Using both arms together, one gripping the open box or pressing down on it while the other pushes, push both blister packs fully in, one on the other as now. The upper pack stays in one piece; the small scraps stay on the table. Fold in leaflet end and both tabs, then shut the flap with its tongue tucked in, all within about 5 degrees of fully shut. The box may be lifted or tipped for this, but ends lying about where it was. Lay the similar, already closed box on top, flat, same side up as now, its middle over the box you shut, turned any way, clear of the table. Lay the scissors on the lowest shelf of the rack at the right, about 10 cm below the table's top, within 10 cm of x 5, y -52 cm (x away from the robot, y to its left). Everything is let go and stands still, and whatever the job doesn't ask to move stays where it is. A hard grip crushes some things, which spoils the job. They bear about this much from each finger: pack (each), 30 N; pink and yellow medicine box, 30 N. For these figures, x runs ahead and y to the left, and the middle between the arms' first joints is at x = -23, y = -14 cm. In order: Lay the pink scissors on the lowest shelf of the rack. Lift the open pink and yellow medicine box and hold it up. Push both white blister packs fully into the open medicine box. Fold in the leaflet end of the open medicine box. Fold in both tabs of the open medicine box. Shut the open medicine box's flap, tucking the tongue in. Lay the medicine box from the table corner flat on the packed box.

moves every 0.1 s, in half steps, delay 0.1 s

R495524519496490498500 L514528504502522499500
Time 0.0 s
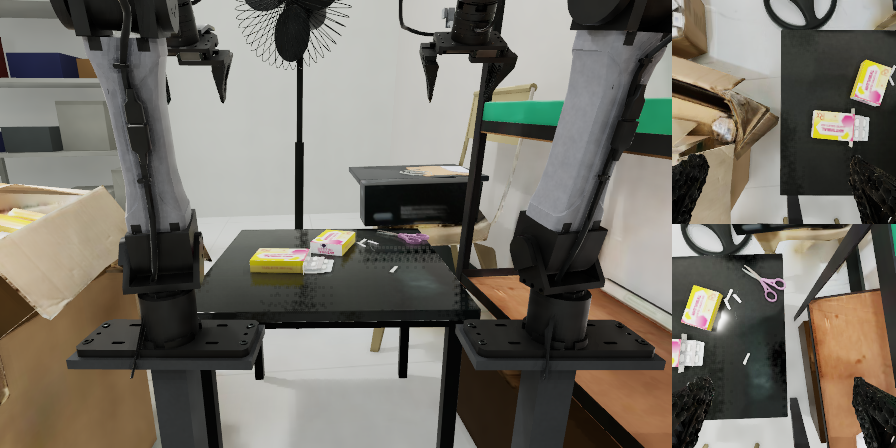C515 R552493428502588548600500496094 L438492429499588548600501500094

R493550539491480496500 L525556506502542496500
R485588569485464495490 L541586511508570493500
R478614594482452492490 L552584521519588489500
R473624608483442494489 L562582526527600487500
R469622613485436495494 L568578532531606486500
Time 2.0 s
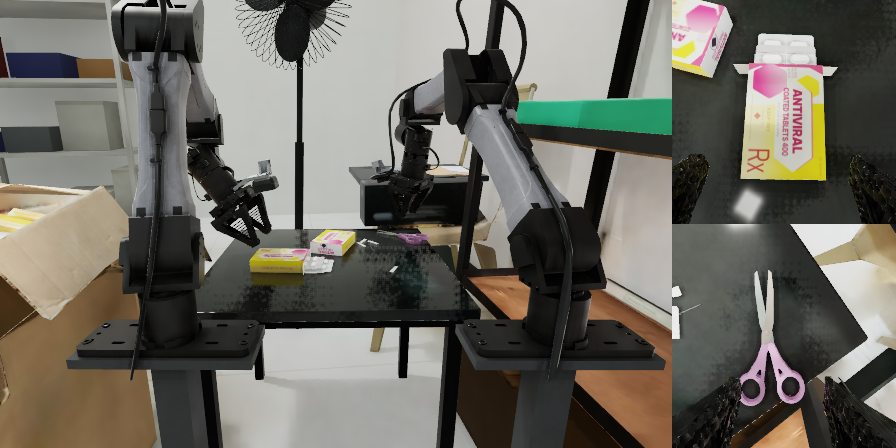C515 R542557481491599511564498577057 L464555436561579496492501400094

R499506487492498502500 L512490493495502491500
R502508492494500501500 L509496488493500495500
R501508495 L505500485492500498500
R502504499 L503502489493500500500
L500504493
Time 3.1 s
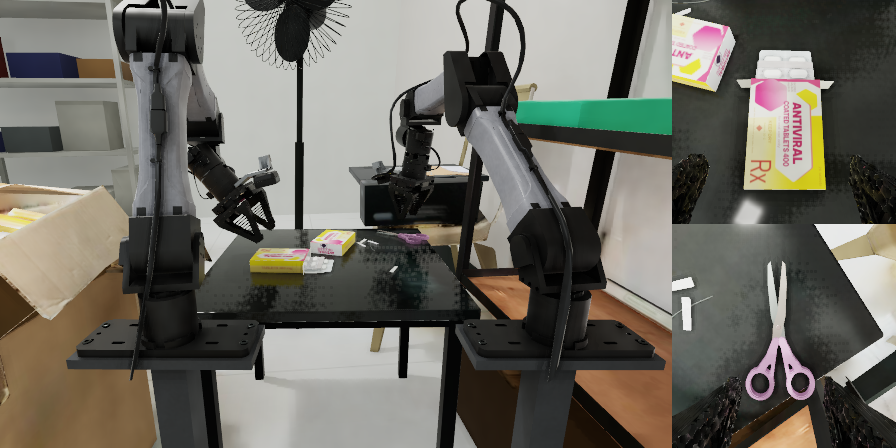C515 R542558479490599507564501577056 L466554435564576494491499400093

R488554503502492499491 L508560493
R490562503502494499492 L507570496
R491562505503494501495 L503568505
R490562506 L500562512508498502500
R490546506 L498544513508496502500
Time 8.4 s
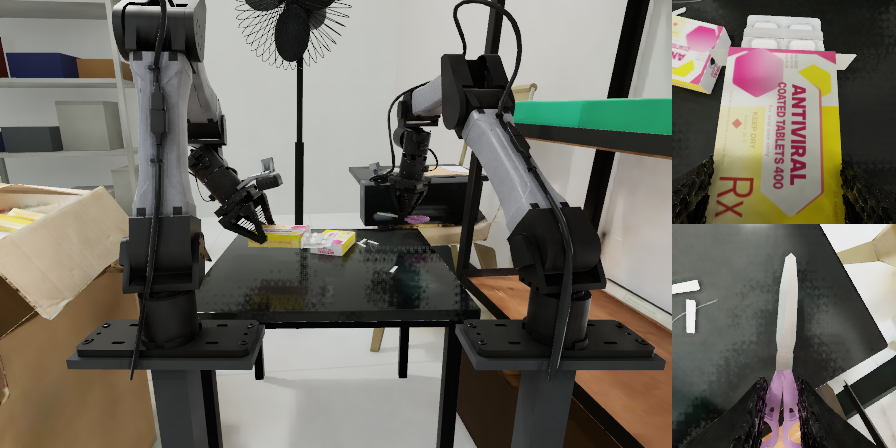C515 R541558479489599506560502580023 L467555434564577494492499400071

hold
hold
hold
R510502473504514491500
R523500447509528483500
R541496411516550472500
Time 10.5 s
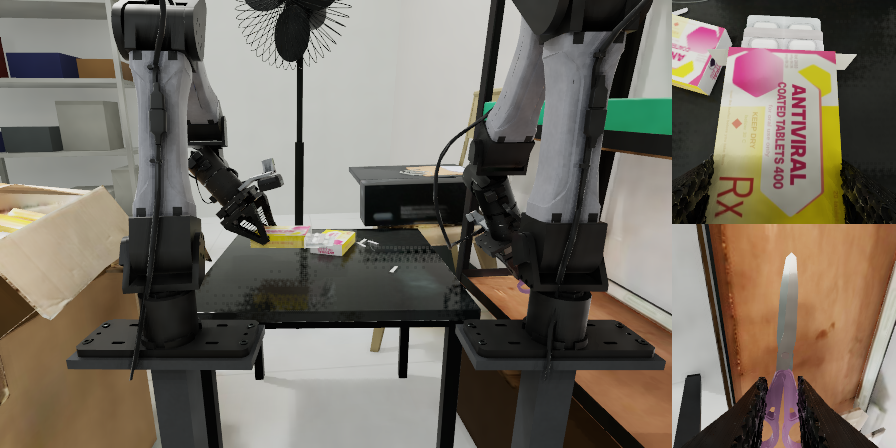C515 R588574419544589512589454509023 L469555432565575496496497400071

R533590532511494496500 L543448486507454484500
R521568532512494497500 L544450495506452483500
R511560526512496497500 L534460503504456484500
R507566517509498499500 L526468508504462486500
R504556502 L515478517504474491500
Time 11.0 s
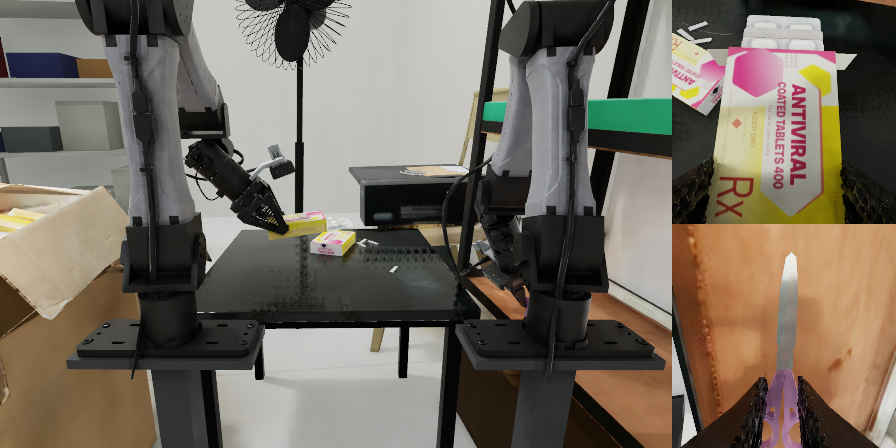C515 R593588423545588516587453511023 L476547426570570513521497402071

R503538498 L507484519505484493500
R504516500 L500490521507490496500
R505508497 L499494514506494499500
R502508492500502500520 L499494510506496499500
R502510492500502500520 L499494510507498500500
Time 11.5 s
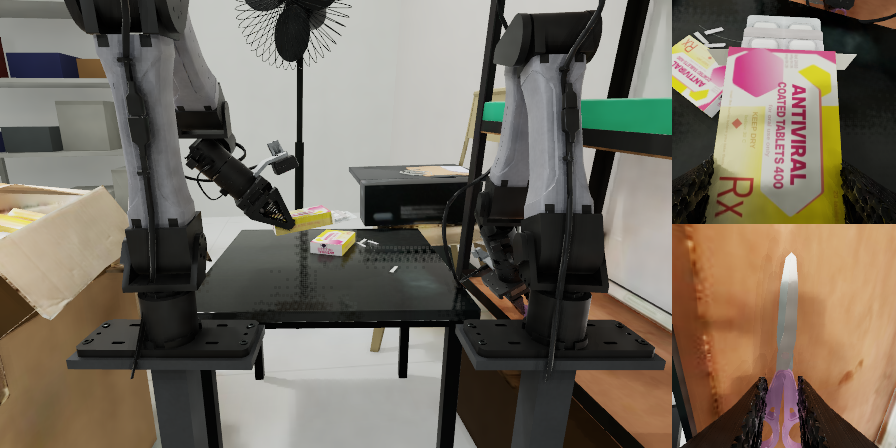C515 R594592424545587518587453510026 L478546427571568518529495405071

R502510492500502500512 L498494508507500500500
R502510492 L499494505506500499500
R502510492 L499498503
R502510492
R495494491
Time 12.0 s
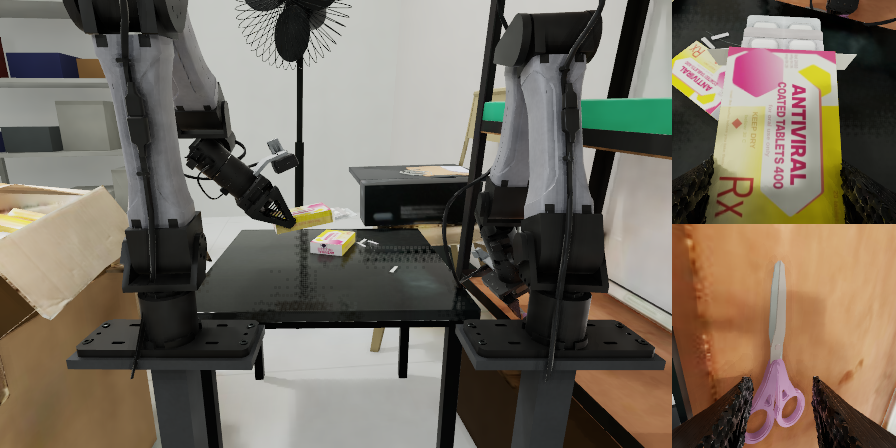C515 R594592424545587518587453510042 L478545428571567521530498405071

R489478493
R483460494
R478446494
R474448487
R477456481493504500500
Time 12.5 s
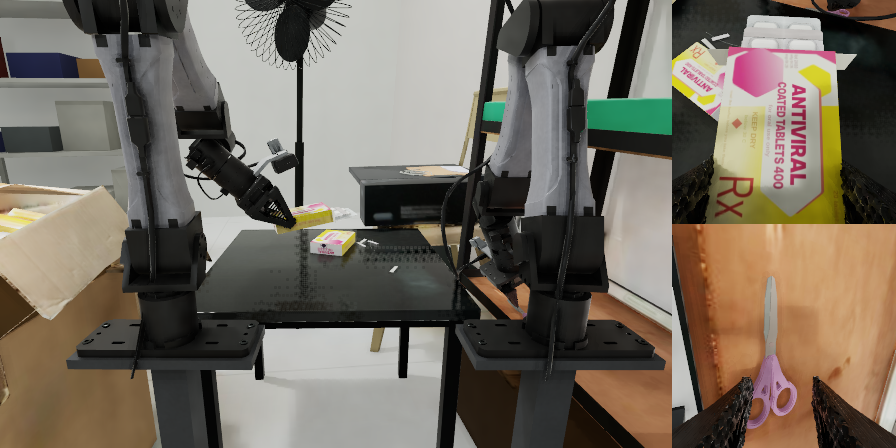C515 R591584425545587522587452509042 L478545428571567521530498405071

R487474482490504499500
R495484487492506498500
R500490496494506497500
R501490502498504497500
R501490506
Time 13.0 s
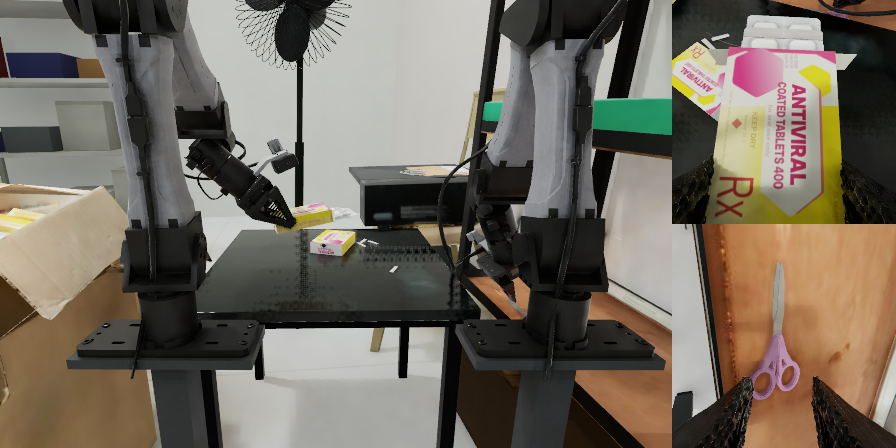C515 R589582422544588518588454511042 L478545428571567521530498405071

R501490506
R501490506
R503492505
R504494502
R504496500
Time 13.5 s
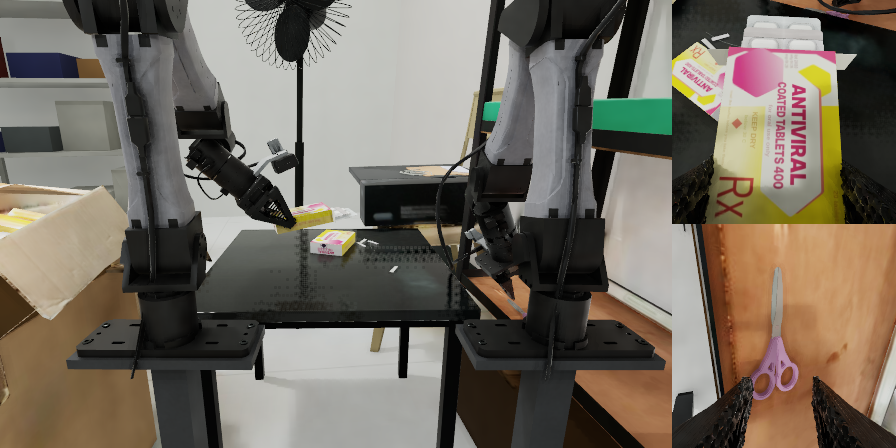C515 R589581423545588518588453510042 L478545428571567521530498405071

hold
hold
hold
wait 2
R491476501
R483450498
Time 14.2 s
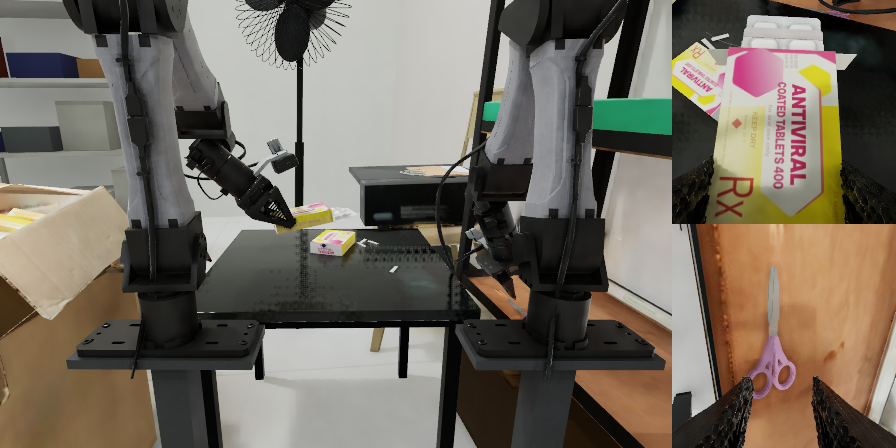C515 R589580423546587517587452509042 L478545428571567521530498405071

R461410500
R442384497
R432402491492482510500
R432430479483462519500
R430466471477442528495
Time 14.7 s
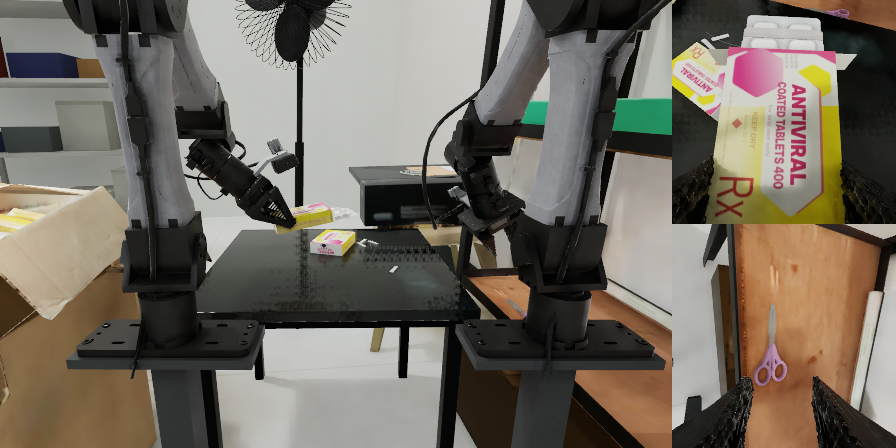C515 R579558428542586529587453513042 L478545428571567521530498405071

R415482482476422537495
R401486500480412542492
R389486512485406546492
R382484516487402549492
R379480515490400550493
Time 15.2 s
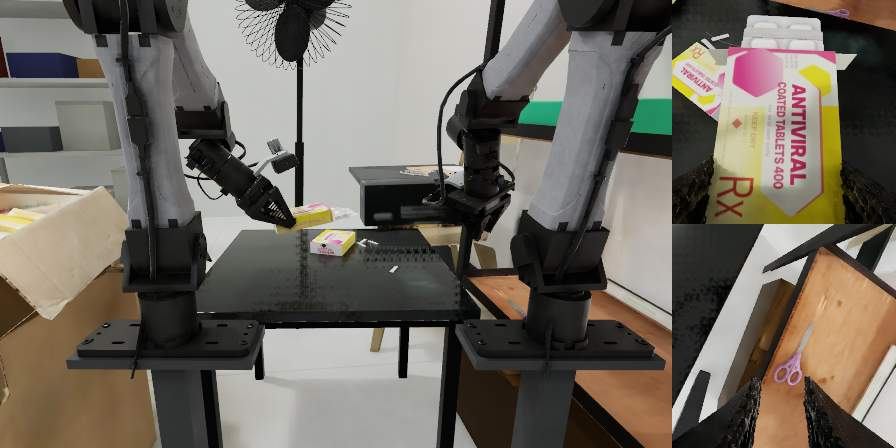C515 R565553428511594531578472556029 L478545428571567521530498405071

R379480515491400552492
R377484512489400553493
R377488507486400552492
R376484505487400554494
R376480503488400555492
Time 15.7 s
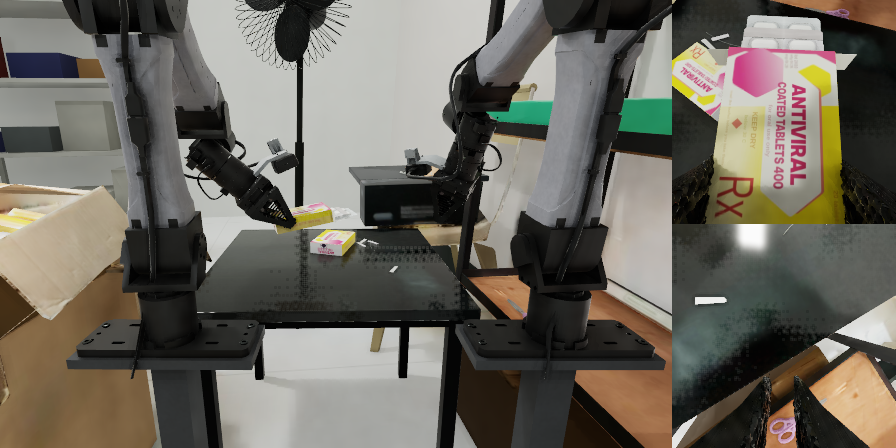C515 R546547435473593523541490591015 L478545428571567521530498405071

R375478496488400558495
R374478490488400558495
R373476481486400559500
R383482471485418553500
R394486462483434547500
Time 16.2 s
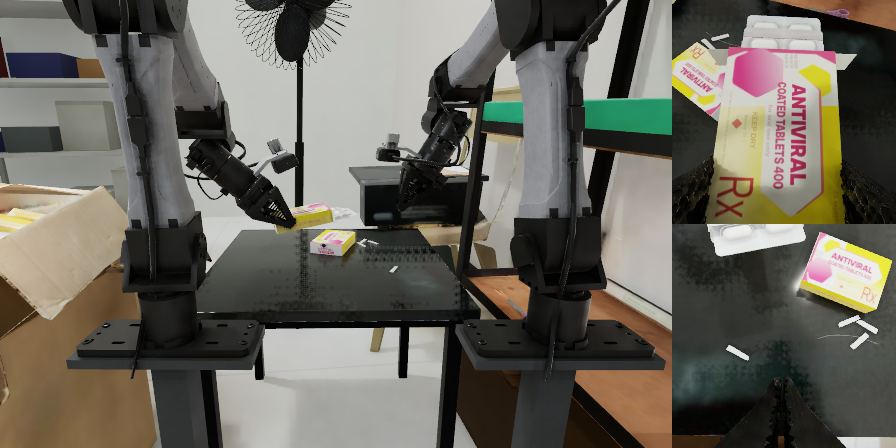C515 R527543441446584496486496599005 L478545428571567521530498405071

R407494452483458535500
R416498456484476528500
R439500464485490522500
R462502474483496519500
R477504484485500518500
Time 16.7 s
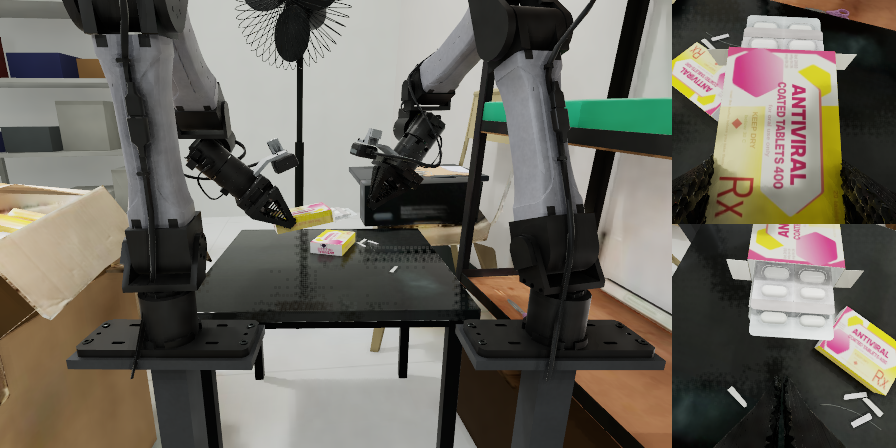C515 R516542436442580484468495595005 L478545428571567521530498405071

R480506486485500518500
R482506485486500515500
R482506485486500515500
R483508487486500515500
R487508486488500512500
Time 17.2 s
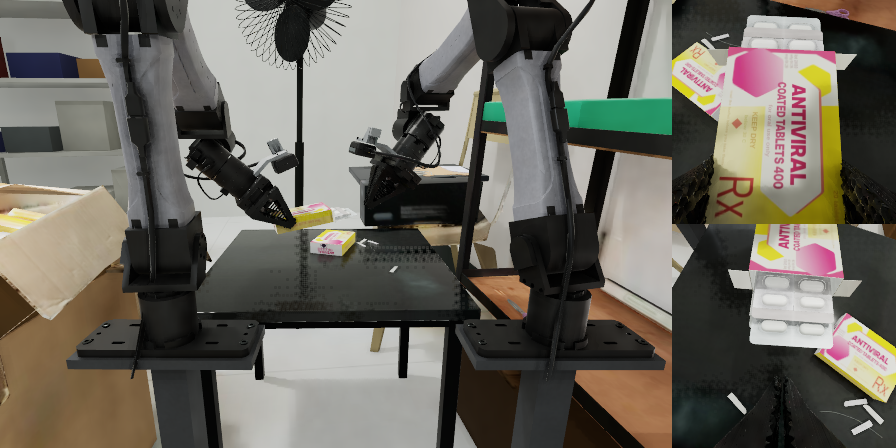C515 R514542436439577483469496595005 L478545428571567521530498405071

R491506489491500508500
R495500491494500506500
R498498497
hold
hold
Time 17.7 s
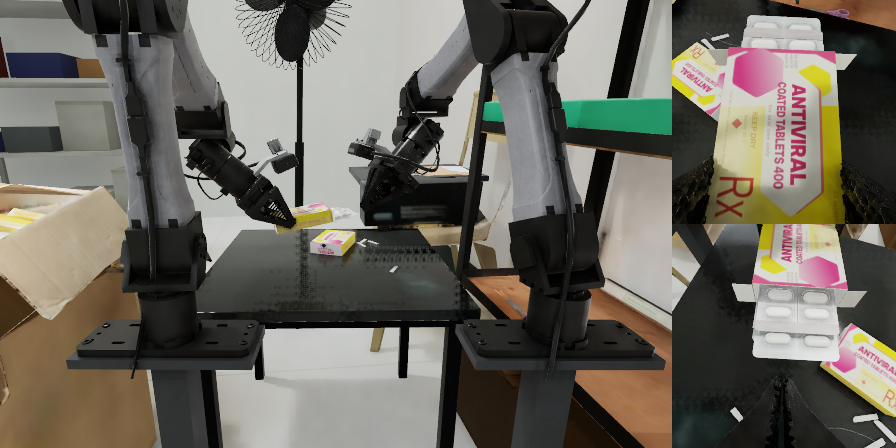C515 R512543435435574480469499595005 L478545428571567521530498405071

R501502497
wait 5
R496510493498500489500
R489518485497500479500
R481520483497500479500
R473518486500500479500
R471514494503500485500
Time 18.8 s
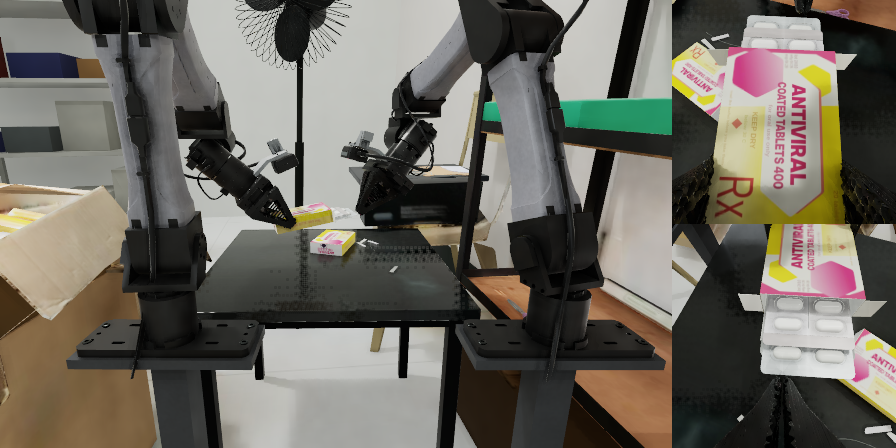C515 R509544431440576476467504594005 L478545428571567521530498405071

R468512500505502485500
R464510505509504488500
R458510508510504489500
R460510512511504491500
R463508512511506491500
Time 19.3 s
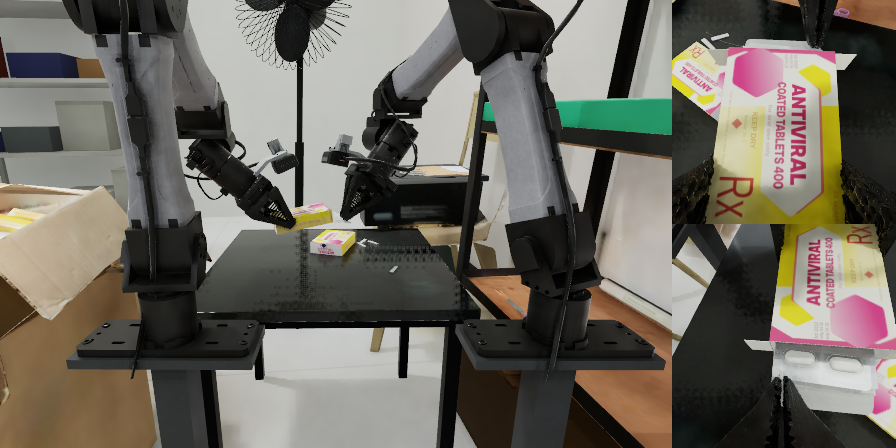C515 R501545426444578473466508594005 L478545428571567521530498405071

R470508515511506491500
R472506519512506493500
R482506520513506495500
R483502522514504496500
R484502521513502499500 L503496501
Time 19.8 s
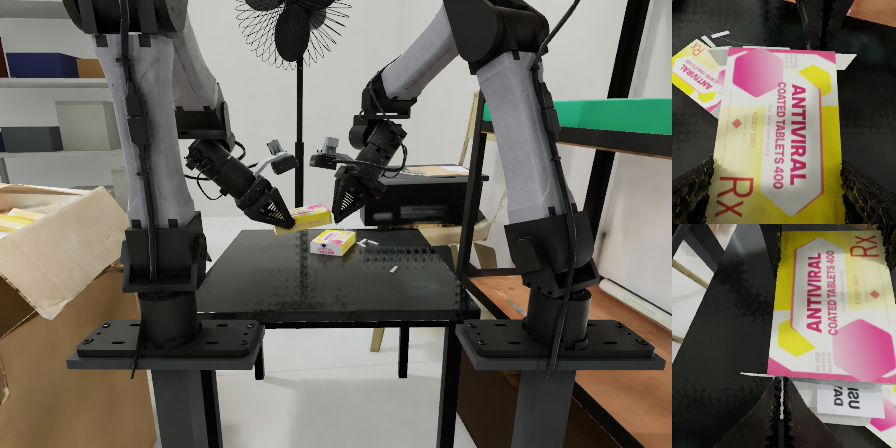C515 R499546426447581474468509594005 L477546428570568521530498405071

R484500521513500499500 L503496501
R506494522510498506500 L503496501
R526488524507496512500 L504496502
R545488529507498512500 L504496502
R558486531504500511500 L501496502
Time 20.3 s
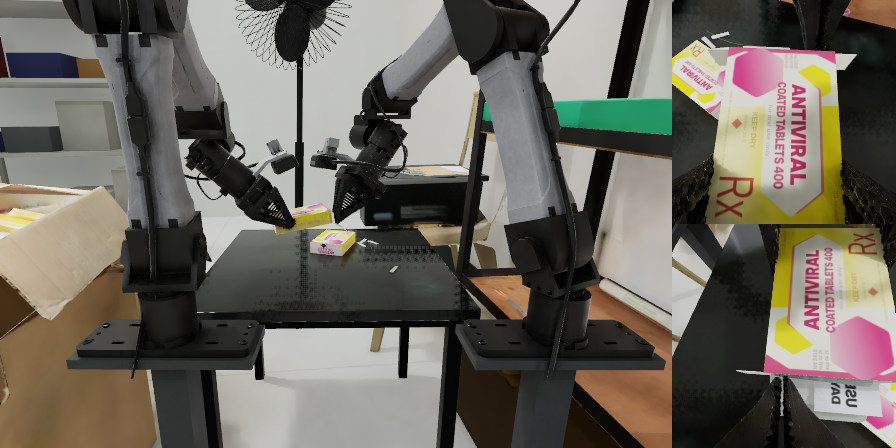C515 R501546428445580476468507594005 L478545427572567521529498404071

R540494532507504505500
R516500535512508500500 L497502502
R488504539516512495500 L498502504
R472508547520516491500 L498502504
R475508540517514490500 L496502505
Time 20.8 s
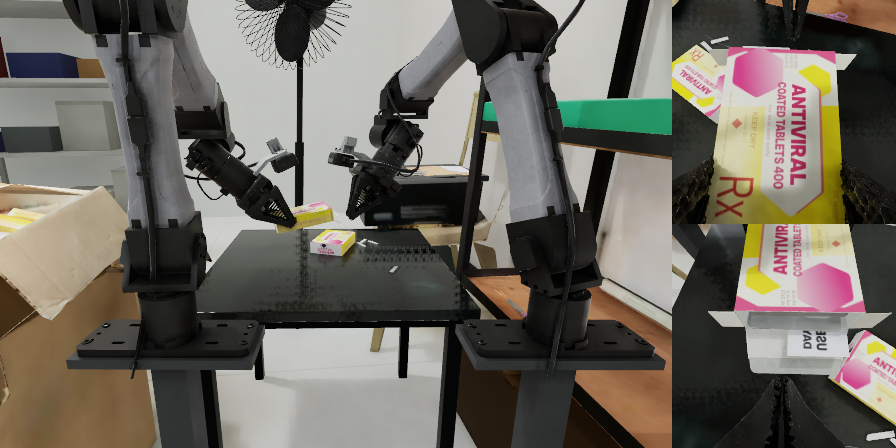C515 R505547433444581482473503596005 L478545427572566520529498404071

R487504533514510492500 L495502503
R501502530512508493500 L497502502
R504500527511506496500 L498502504
R503500526510506497500 L498502504
R502498524510504497500 L497500502
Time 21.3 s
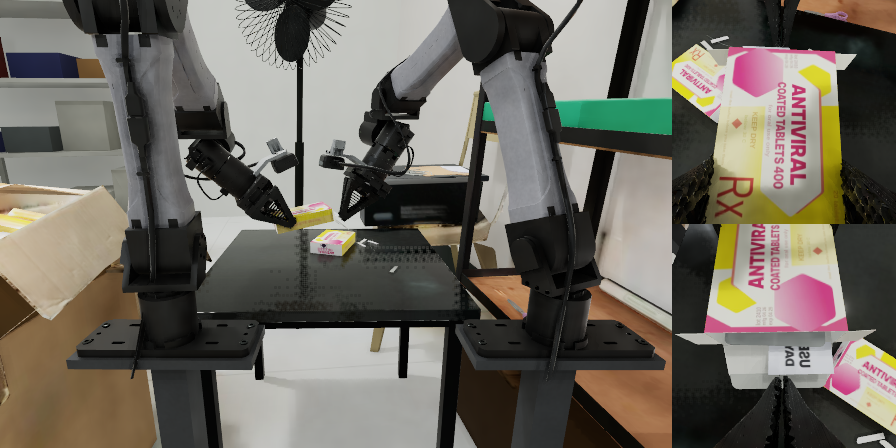C515 R503547435446583486476501597005 L478545427572567521529498404071

R502498520508504498500 L497500502
R502496515506502499500
R500496512
R500496507
R498494504
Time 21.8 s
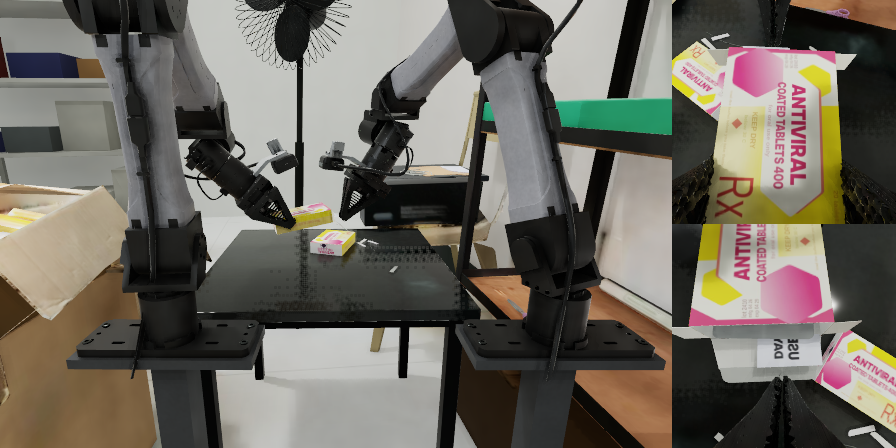C515 R503548437447584488477499597005 L478545428571567521530498405071

R498494504
R498494504
R499496503
hold
hold
hold
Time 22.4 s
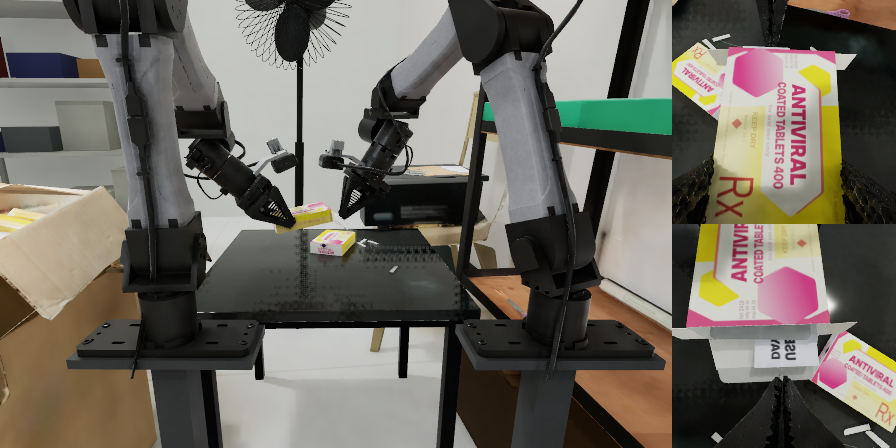C515 R503547437447584489477498597005 L478545428571567521530498405071

R491500496
R481500495502500499500
R476498495501500502500
R474496495
R479488496497500511500
R481478495494500522500
R473476493494498525500
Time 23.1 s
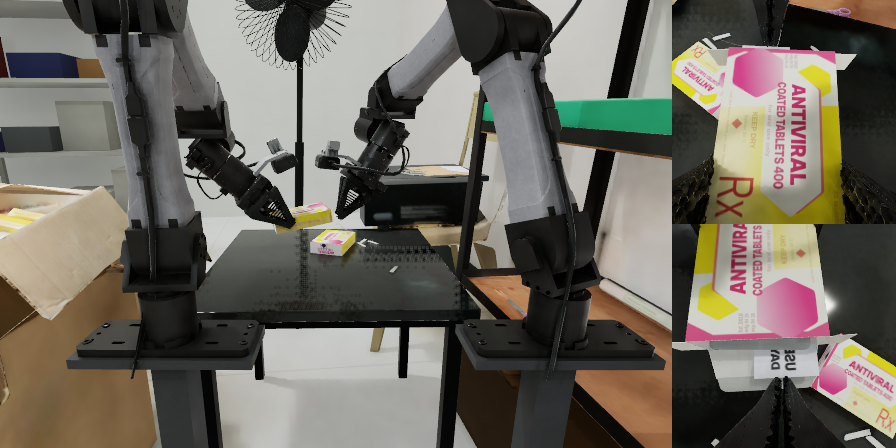C515 R501547437447584489478498597005 L477545428571568521530499405071

R465472488492498526500
R460478484493496520500
R460484486495498515500
R467486487497498511500
R473488490497498511500
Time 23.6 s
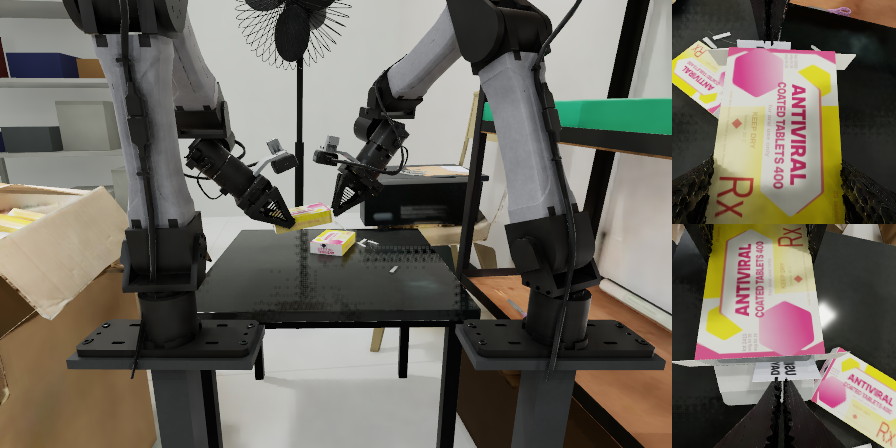C515 R497545436441580488478499597005 L477545428571568521530499405071

R482488492496498509500
R485490495496498509500
R496478493493496520500
R508466493489494532500
R505462488466530517500
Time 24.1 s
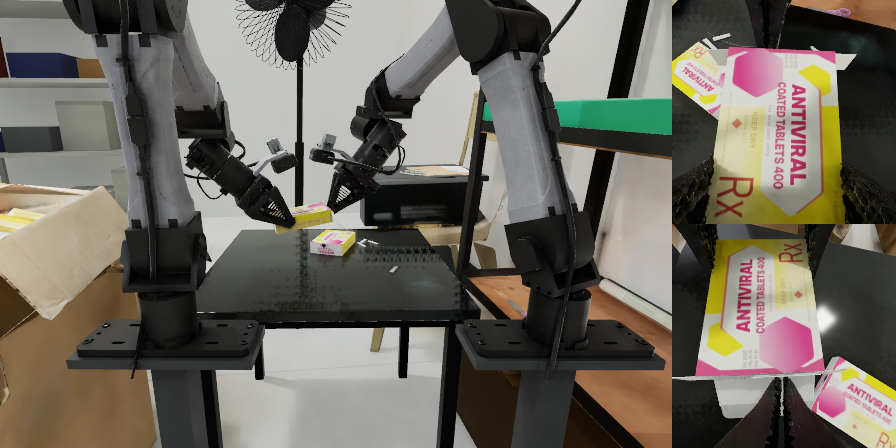C515 R496544436439578487477499597004 L478545428571567521530498405071

R505466485442566497500
R496466477422594478505
R493460472413608470505
R498456476410618460506
R503454482409622456500
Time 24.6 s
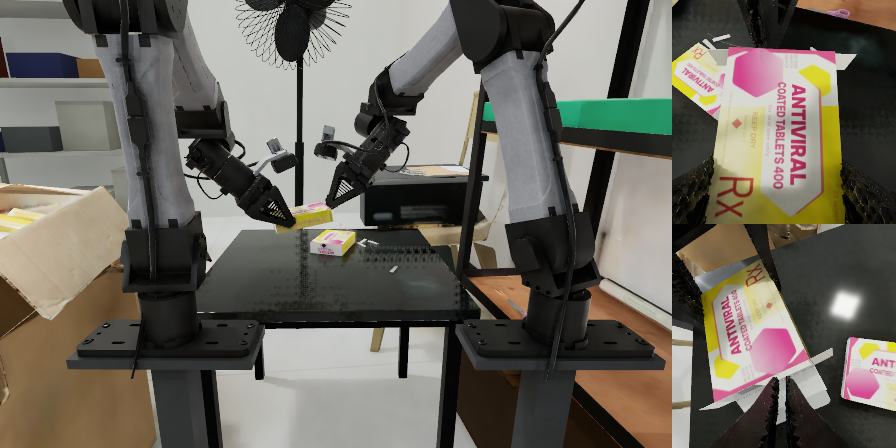C515 R496541435438577486528538588009 L478545428571567521530498405071

R502454480408624454505
R510464478406626451500
R509488476412634452520
R506514475419642452519
R503534473425648451529
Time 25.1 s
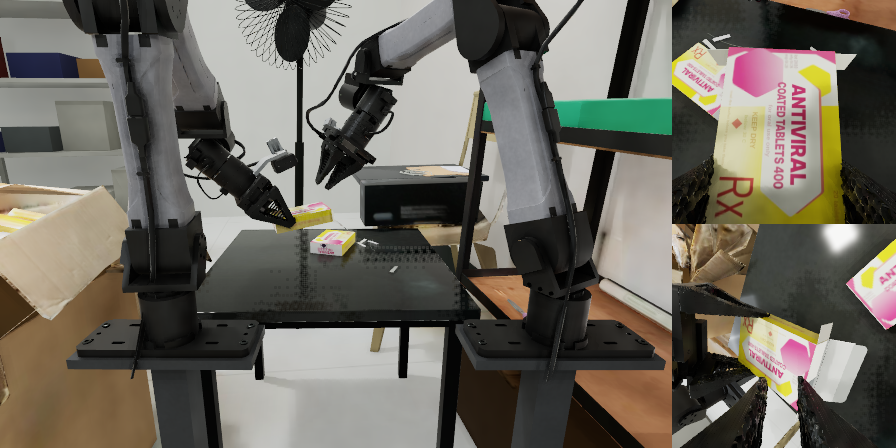C515 R492532434446584489582555519032 L478545428571567521530498405071

R501532478432652452519
R504530486438654450528
R505528493443656450519
R503526498445656449529
R503526498444656447519
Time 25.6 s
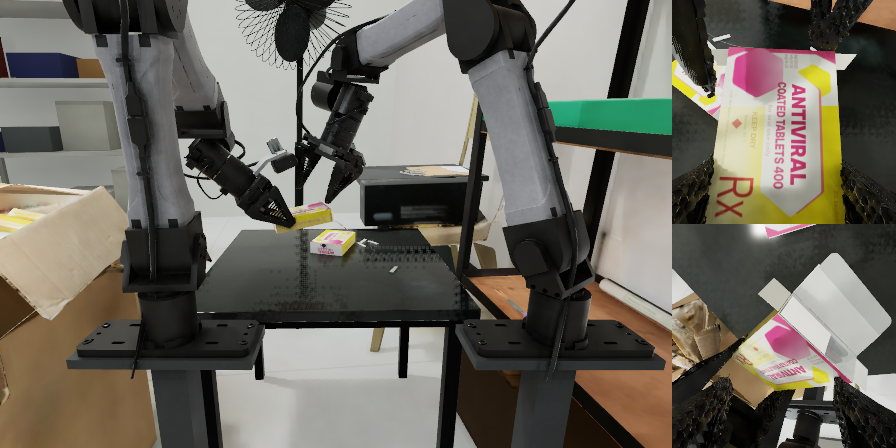C515 R487535431461592494568524431078 L478545428571567521530498405071

R516524495459616457510
R527520491474574467500
R536514486486540476500
R531508489493520481500
R525508492495510484500
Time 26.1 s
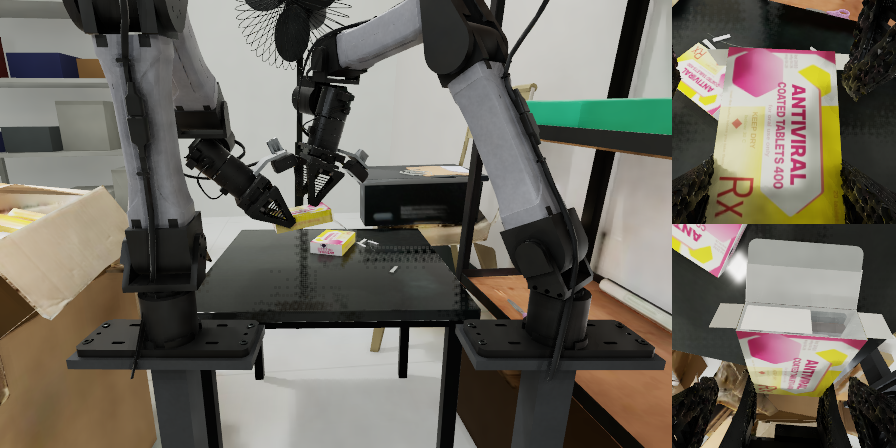C515 R485537431470595493530502405088 L478545428571567521530498405071

R524506490498506485500
R518506492497502488500
R513504495499500491500
R507502496
hold
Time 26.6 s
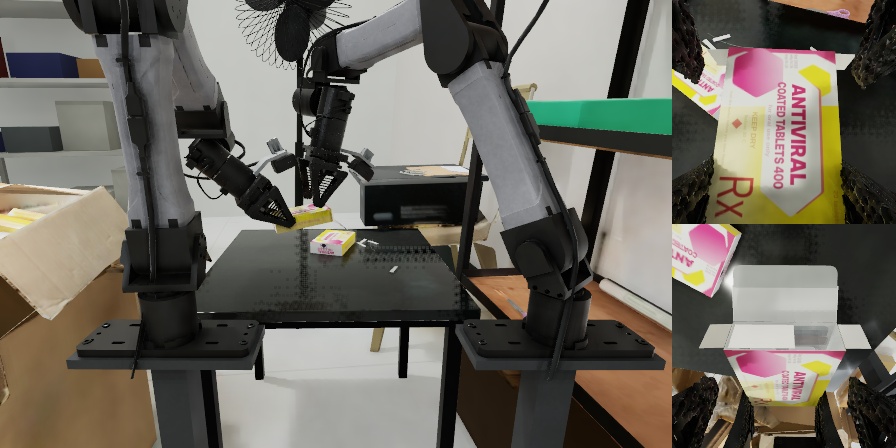C515 R488538430476597493527499404088 L478545428571567521530498405071

hold
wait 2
R500514500
R503528501
R503538501
R504544502
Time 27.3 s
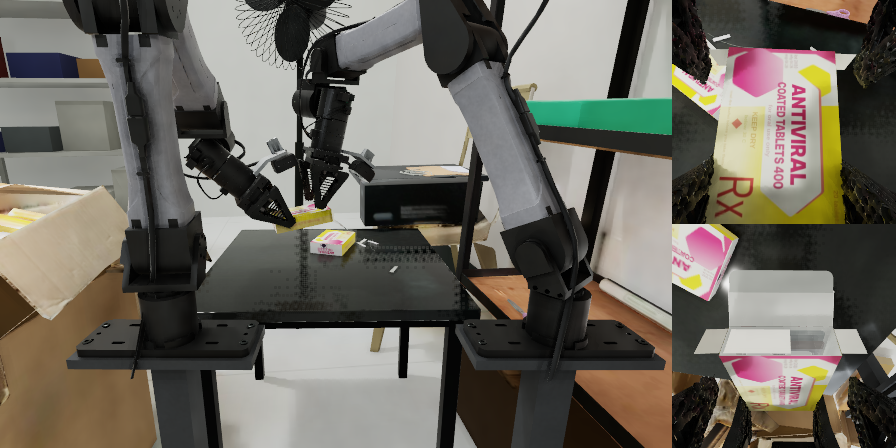C515 R489541429478597491527497404088 L478545428571567521530498405071

R505532509
R507520512506498506500
R511510515506498506500
R513502514506498506500
R520496514503500510500
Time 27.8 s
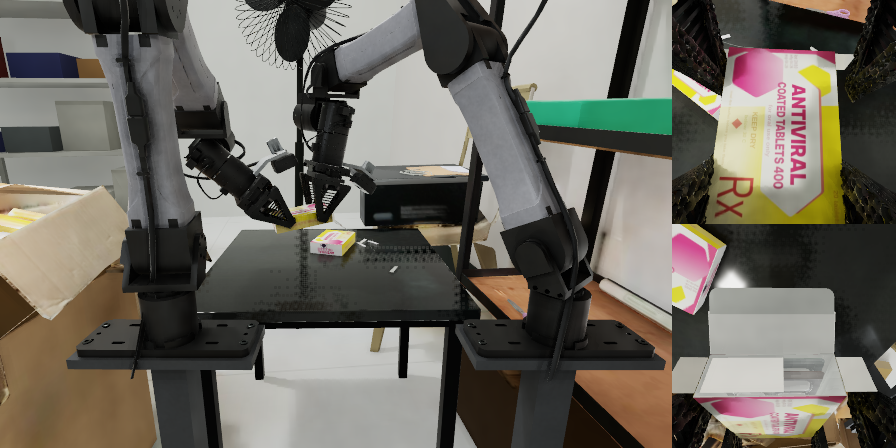C515 R490545429479597491528497404088 L478545428571567521530498405071

R524494514501500513500
R531490514498500524500
R539486515495502535500
R543482514491502547500
R533476513490500559500
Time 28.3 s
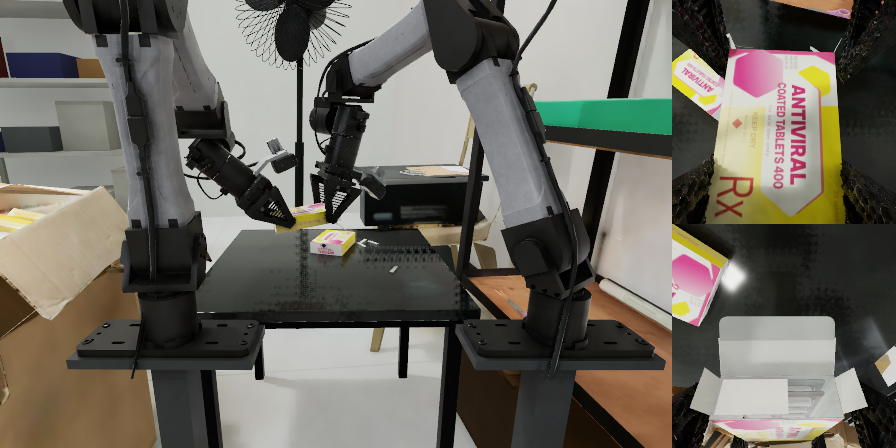C515 R497547432469594487525495403088 L478545428571567521530498404071

R504470507496494553500
R484466500504492542500
R474466499508490530500
R476470495507492524500
R481472495507494519500
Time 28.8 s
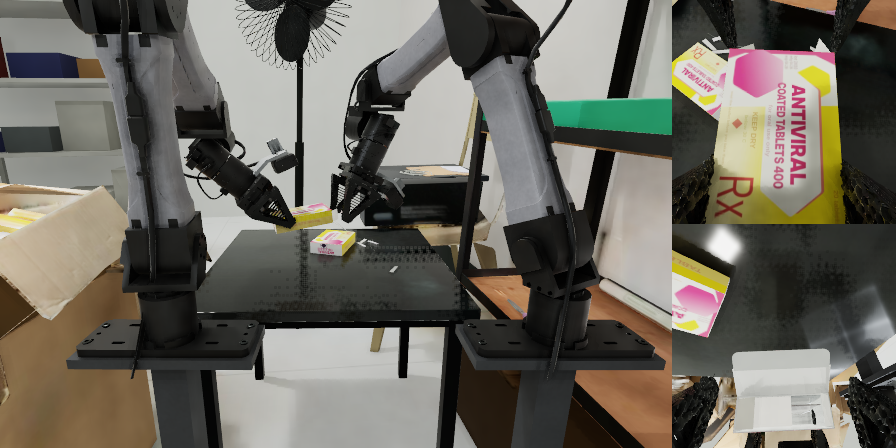C515 R500546433455588483525495403088 L478545428571567521530498404071

R484474496506496518500
R487478498505496513500
R493484500503498510500
R496496500
hold
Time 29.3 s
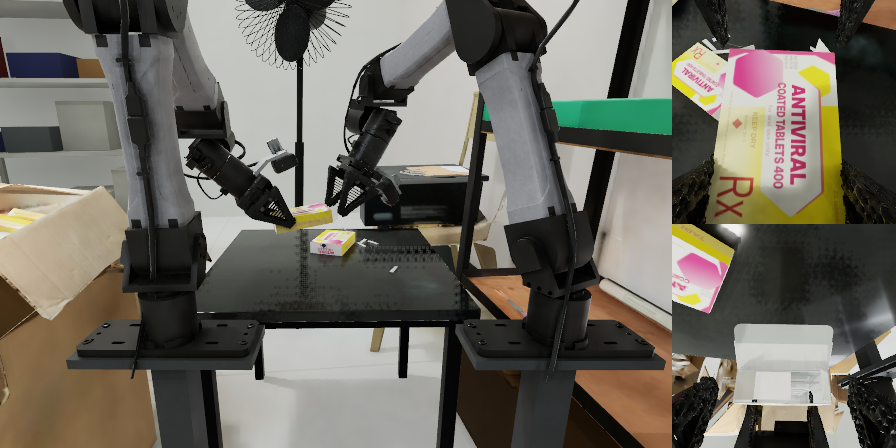C515 R498542433449585485528499404088 L478545428571567521530498404071

hold
hold
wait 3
R503502501499500498495
R503502501499500498495
R502502499499500498492
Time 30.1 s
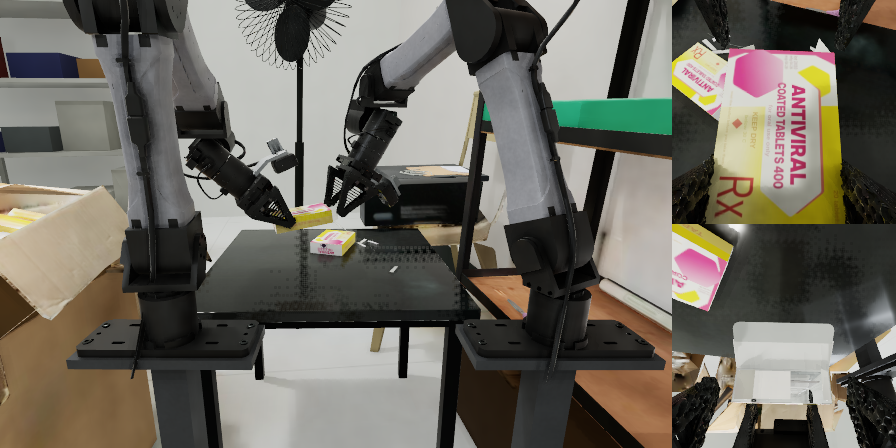C515 R498542433448584485528499404084 L478545428571567521530498404071

R502502499499500498492
R502502499499500498492
R502502499499500498492
R502502499499500498492
R502502499499500498492
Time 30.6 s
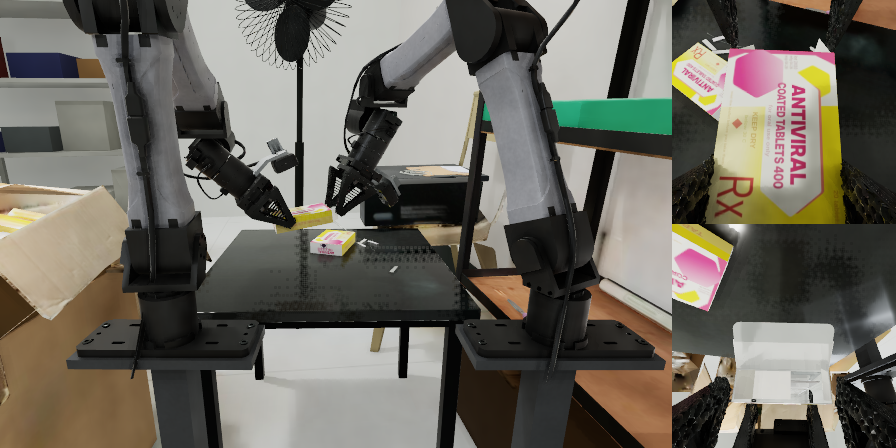C515 R498542433448584485528499404069 L478545428571567521530498404071

R502502499499500498492
R502500499499500498492
R503502501499500498492
R501500502502500499492
R501500502502500499492
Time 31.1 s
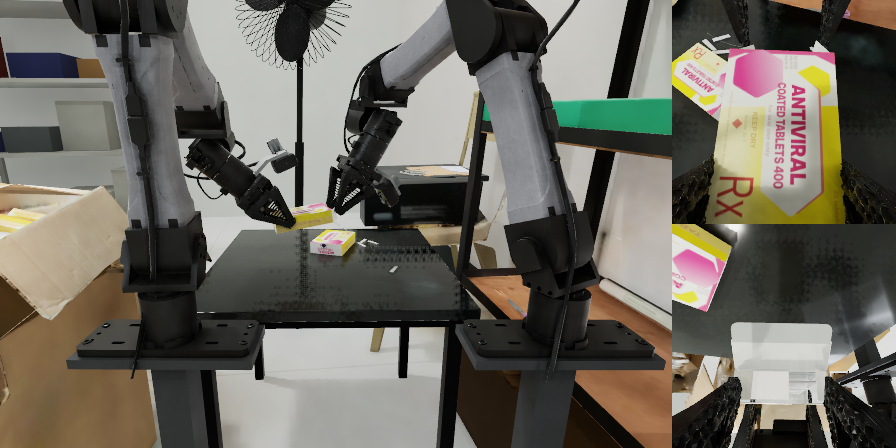C515 R498542433449584484528499404054 L478545428571567521530498404071

R501500502502500499492
R501500502502500499492
R501500502502500499495
hold
hold
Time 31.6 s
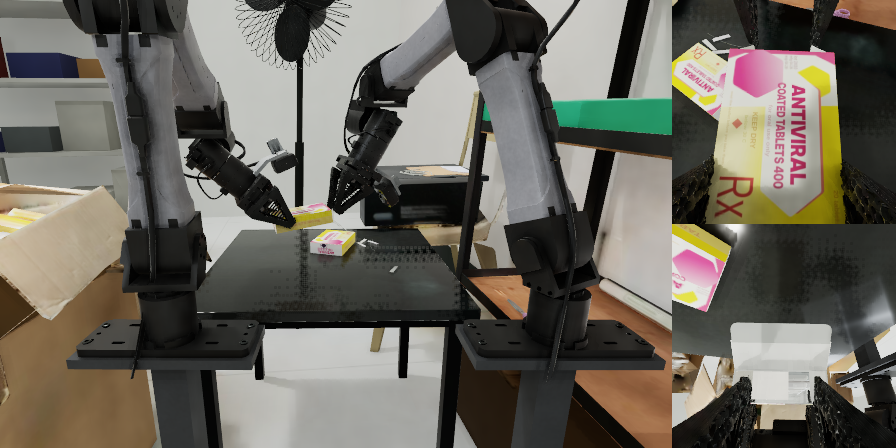C515 R498542433449584484528499404044 L478545428571567521530498404071

hold
hold
R493502500502502499500
R485502497501504497500
R479498496500502500500
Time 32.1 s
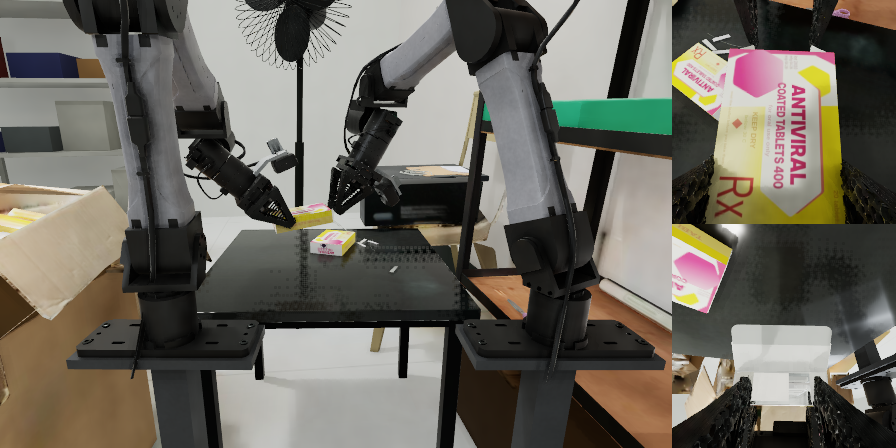C515 R498543433450585485528499404044 L478545428571567521530498404071

R474494495499502505500
R477494497498502508500
R482494501500504507500
R484494500500502507500
R484494500500502507500
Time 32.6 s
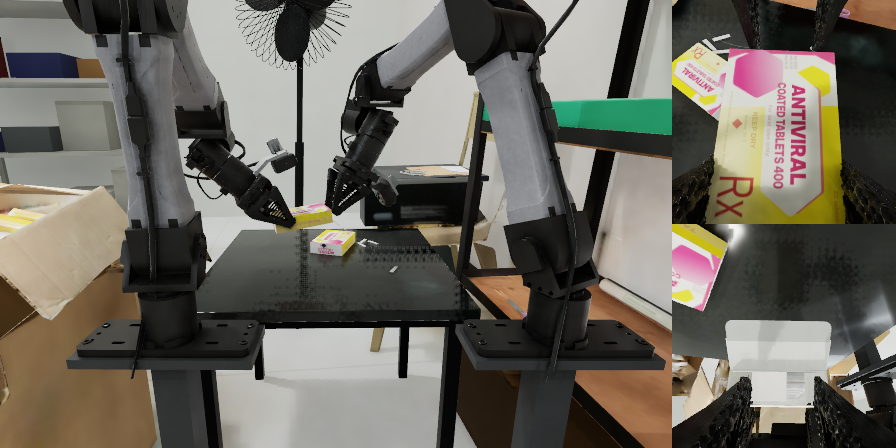C515 R497543432450585485528499404044 L478545428571567521530498404071

R503494505498502508500
R523492512498500508500
R527494510527472526500
R526498508556444544500
R519498501583420558495
R503486510600408569495
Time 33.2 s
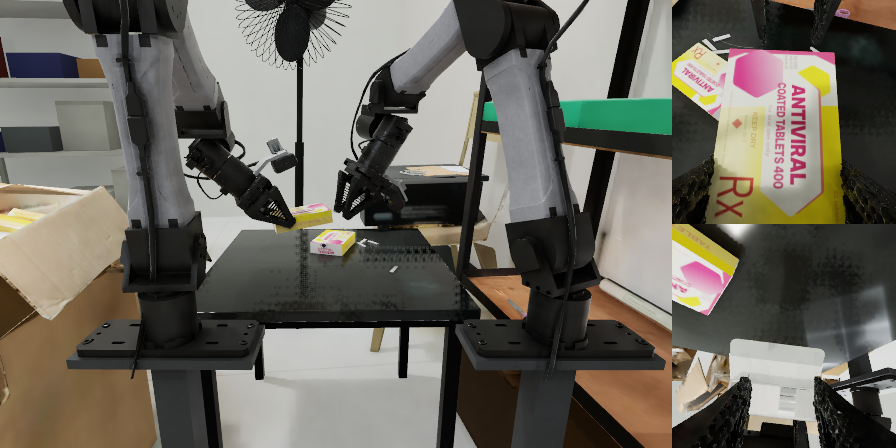C515 R503546431442581487542516411042 L478545428571567521530498404071

R494480522611400574492
R491480524617398578493
R492480521620396578492
R495486512620396578495
R489510504587424558500
